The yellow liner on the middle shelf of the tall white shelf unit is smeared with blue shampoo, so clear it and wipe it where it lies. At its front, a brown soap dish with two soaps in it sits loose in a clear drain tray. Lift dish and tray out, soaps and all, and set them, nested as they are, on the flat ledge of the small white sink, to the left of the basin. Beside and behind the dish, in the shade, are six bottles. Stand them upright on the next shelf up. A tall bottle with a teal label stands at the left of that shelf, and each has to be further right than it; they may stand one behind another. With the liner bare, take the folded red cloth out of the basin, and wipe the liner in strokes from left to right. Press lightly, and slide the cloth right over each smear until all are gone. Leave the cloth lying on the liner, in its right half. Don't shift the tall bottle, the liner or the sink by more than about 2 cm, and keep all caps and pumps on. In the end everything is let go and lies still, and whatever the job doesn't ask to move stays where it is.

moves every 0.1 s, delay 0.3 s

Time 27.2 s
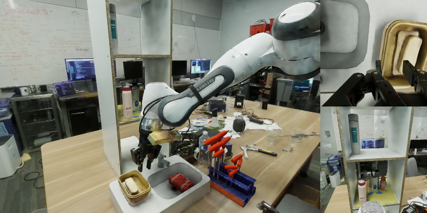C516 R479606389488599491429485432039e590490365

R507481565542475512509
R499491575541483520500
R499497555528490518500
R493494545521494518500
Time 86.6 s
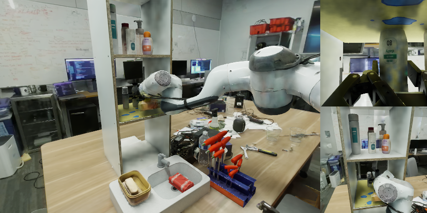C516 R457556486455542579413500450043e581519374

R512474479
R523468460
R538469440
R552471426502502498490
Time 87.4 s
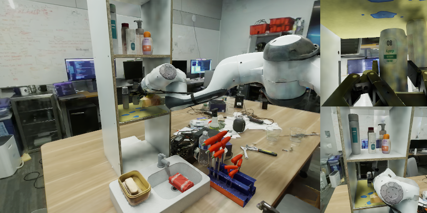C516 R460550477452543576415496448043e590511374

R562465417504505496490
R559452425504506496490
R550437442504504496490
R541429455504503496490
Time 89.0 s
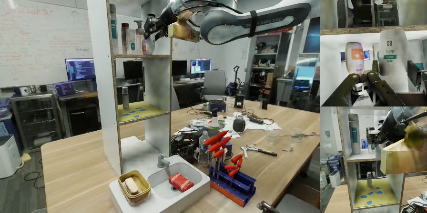C516 R483478432441542569422493437043e626473342

R502498497503503495490
R502498497503503495490
R502498497503503496490
R502498497503502497490
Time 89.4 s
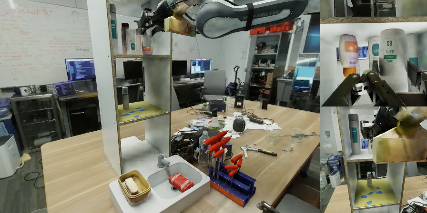C516 R481475432441542569423495437043e623472342

R502499498502502498490
R503500499
R502501499
R501502499
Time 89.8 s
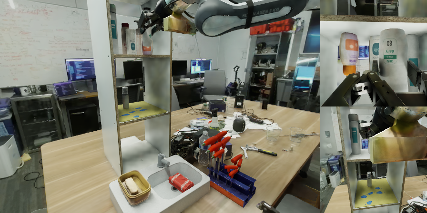C516 R480475431444542571422499438043e622470340

R501503499
R500502498
R499502498
hold
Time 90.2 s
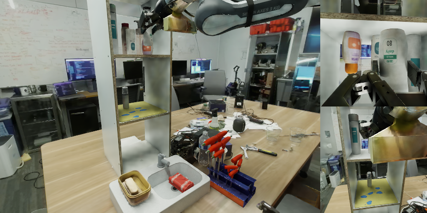C516 R481474431445542572421501439043e622469339

hold
hold
hold
hold
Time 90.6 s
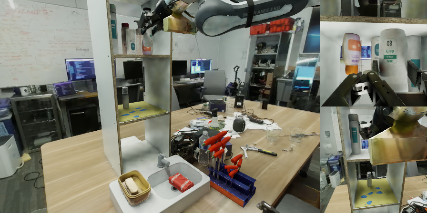C516 R481475431445542572420500440043e621469339

R489503512
R477507524
R466512537
R458512546
R459511545503499500490
R463510543504499499490
R473509532505499499490
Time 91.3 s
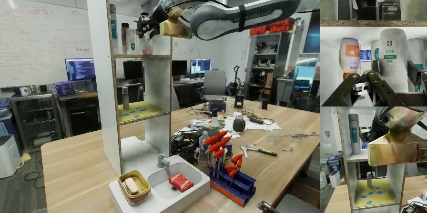C516 R478478435445544571420498440043e619470342

R482513523504499499490
R489513515504499498490
R494513510502499498490
R495513507
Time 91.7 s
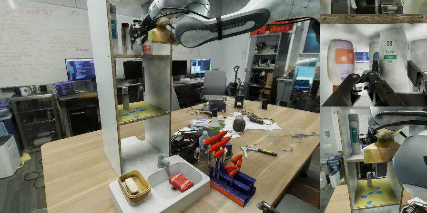C516 R468483446445544571420497440043e607473350

R496513506
R496513506501499498515
R496513506501499498515
R496513505501499498515
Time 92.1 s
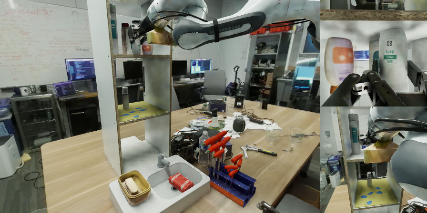C516 R467483448444542571421498439043e605474352

R496509503501499498509
R497499500
R498493499
R500491499
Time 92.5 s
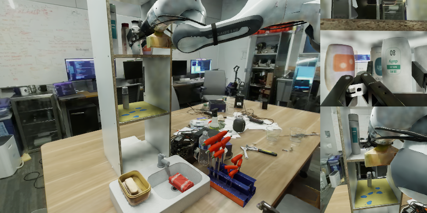C516 R466486450445543572420499439057e604474352

R501493499
R501496499
R501498499
hold
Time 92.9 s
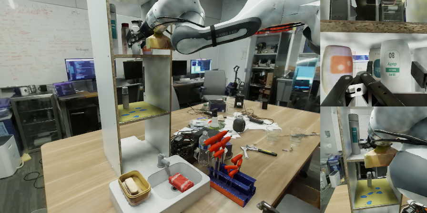C516 R465487450444543571421500439058e604475353

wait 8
R506489493
R511478487
R525478470
R537485455
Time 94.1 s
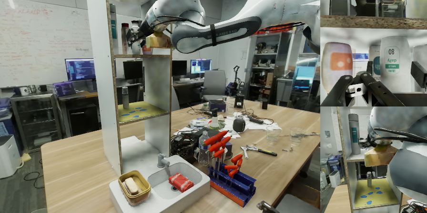C516 R465486450444542571421500438058e605475353

R543513450499499499500
R544539450498498499500
R533567463498496501500
R522580474499494503500
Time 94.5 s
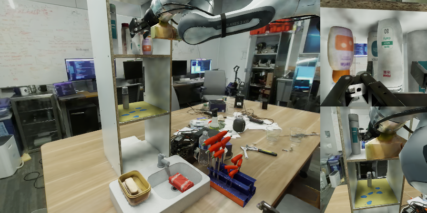C516 R471477442442540571422500437058e611472348

R511585482499495505500
R503583485498496507500
R495579487497500508500
R489576487497503509500
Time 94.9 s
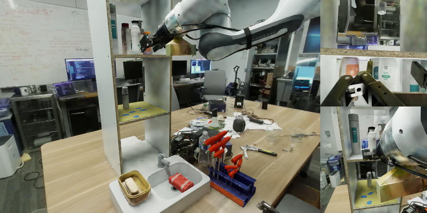C516 R482496432442541571424504435058e622470341

R482576488496506507500
R477576488496508505500
R470574494496508503500
R465571499496508501500
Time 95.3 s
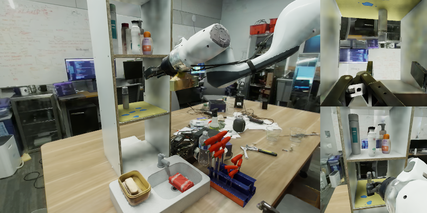C516 R485523430443539572422503437058e625476346

R459554516497505501500
R454537531497503502500
R451521546498501503500
R449513554499501503500
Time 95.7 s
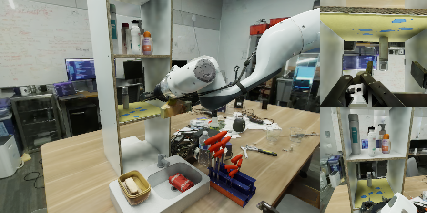C516 R480547429450542576417502444058e619484356

R448513556
R445515554498497502500
R447518549498496502500
R451521544497496501500
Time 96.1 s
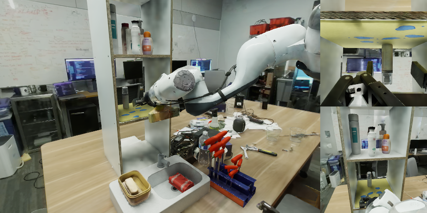C516 R470553443454542578414502448058e608492365

R462521527496497501500
R471520512496497501500
R479518501496497501500
R484516495496497500500
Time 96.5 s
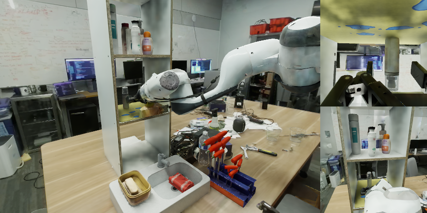C516 R460554459453540579415503448058e597501370

R487514494496497500500
R487514492496497500500
R488513493497498500500
R492510495
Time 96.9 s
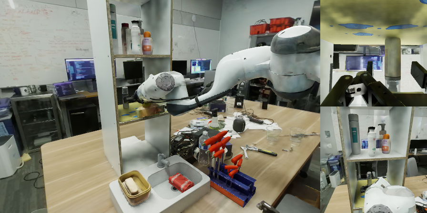C516 R457555462453540579415502448058e593506372

R495506498
R499502500
R502499501
R503498501
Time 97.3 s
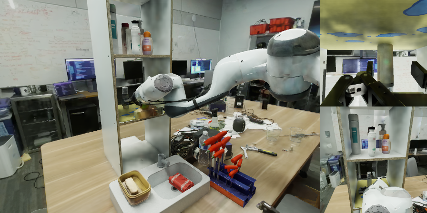C516 R454559460451542576416500446058e591508373

R502499500
R502499499
R502499499
R502499499
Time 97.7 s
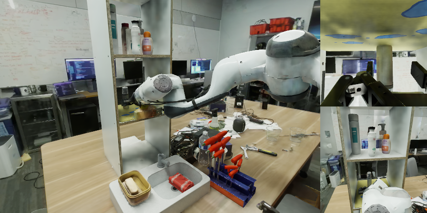C516 R454559461451542576416500446058e591508373

R502499499
R502499499
R502499499
R501499498
R501499498
R501499498
R501499498
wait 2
R501498500
R500498500
hold
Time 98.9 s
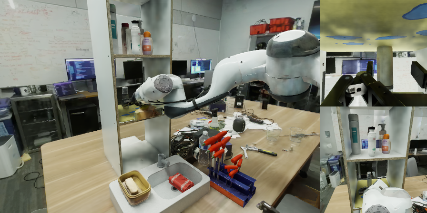C516 R454559461451543576416500446058e591508373

hold
hold
hold
hold
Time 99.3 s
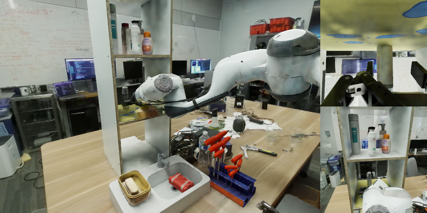C516 R454559460451542576416500446058e591508373

R492502515
R483504530
R476505542
R468509547
R465513544
R466517542
R474519531
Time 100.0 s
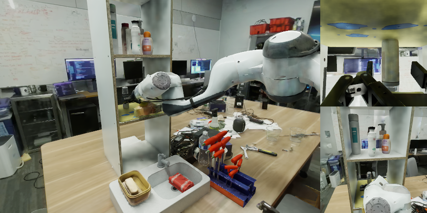C516 R453556467452542577415501447058e587510373

R484520521
R491521513499499500460
R496520509499499500460
R498519507499499499460
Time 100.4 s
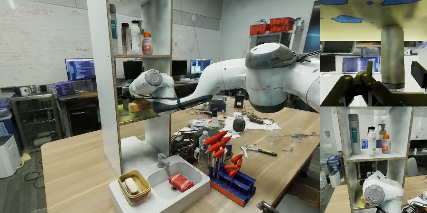C516 R445555476452542577415500447058e576517373

R498518506499499499460
R497517504499499499464
R498517503498500499465
R500500501498500499465
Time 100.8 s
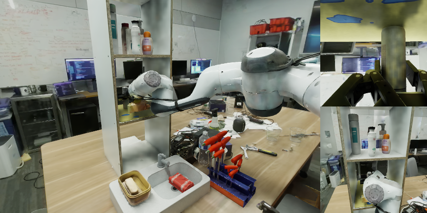C516 R444556478451541577416500446036e573520373

R501483499498501499465
R514478479
R527473461
R543474441
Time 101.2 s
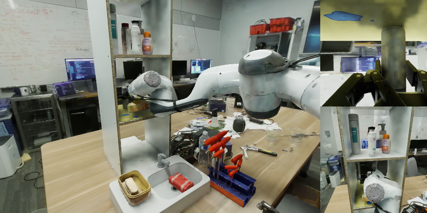C516 R443556479450542576416500445036e572521373

R557475428
R567480418503502498490
R572486413503502497490
R574486412503503496490
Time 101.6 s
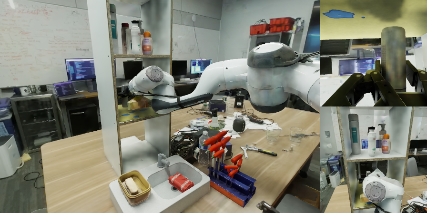C516 R445551471448543574417497444036e580515373

R575484413504503496490
R575469426505503496490
R576457439506503496490
R571443458506503496490
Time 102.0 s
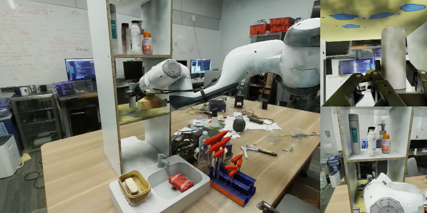C516 R460546450447544572418494443036e602500369

R564436471505503496490
R551430485504501495490
R539427495504500494490
R529425502503501494490
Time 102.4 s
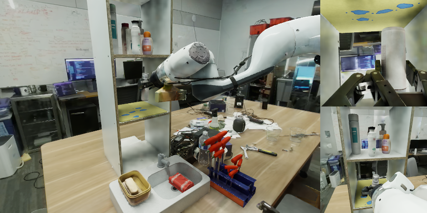C516 R478531436446542573418493443036e621487357

R522423505504502494490
R516420507504504494490
R512419508504506494490
R509429508504508494490
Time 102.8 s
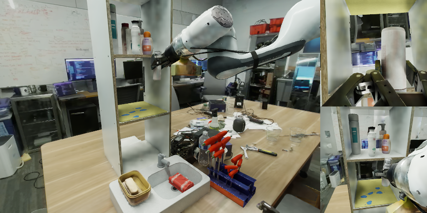C516 R491507436446543573418493443036e630478344

R507440507504509494490
R504464504504507494490
R502483501504506494490
R501497499503505494490
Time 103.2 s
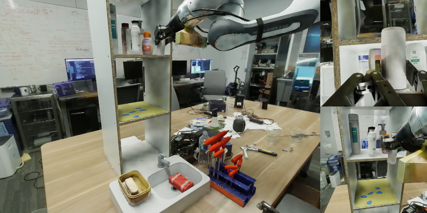C516 R495482439448542574416493445036e630474339

R501502498502504494490
R501502498502504494490
R501502498502504495490
R501501497502503495490
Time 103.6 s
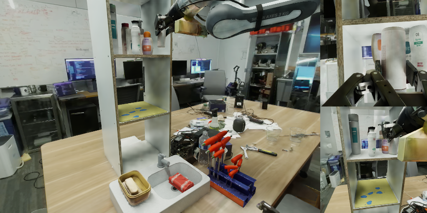C516 R495475441450541576415495448036e628471338

R501500498502502497490
R503499499
R504500501
R503500501
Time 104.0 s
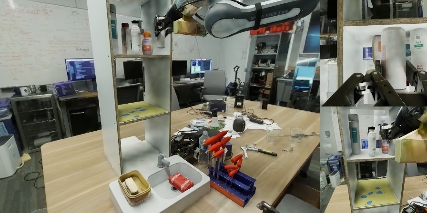C516 R495476440453543578414499449036e627470337

hold
R500501498
R499501498
R499501497
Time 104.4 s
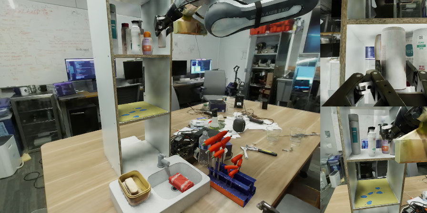C516 R496475441456542579413501450036e626468335

R489503511
R481506524
R472510538
R465511548
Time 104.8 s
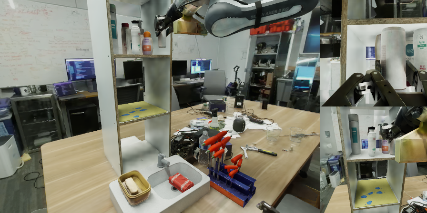C516 R496475441456542579413501451036e626468335

R465511547
R468511544503499499490
R477511533504499498490
R484514523504499498490
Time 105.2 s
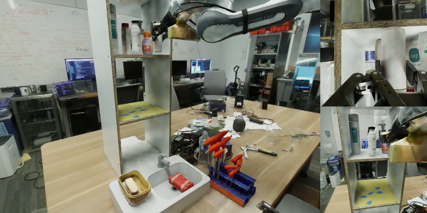C516 R490480449455544578413497451036e620470341

R490513514504499498490
R493513509503499498490
R494513506
R494513505
